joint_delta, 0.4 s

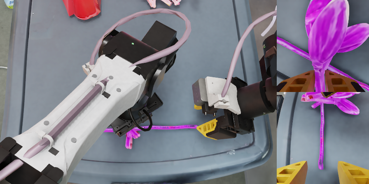R joints -5 124 86 -59 -44 -100, 383 -147 59, -3 71 -71, 100 4 0, 37. L joints -33 134 111 -68 -2 -67, 381 -2 46, 1 5 -100, 57 -82 -4, 11. Camera 154 5 718, 39 -4 -92, -2 -100 4

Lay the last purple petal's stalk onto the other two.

R500500500500500500501 L499488515494495491489
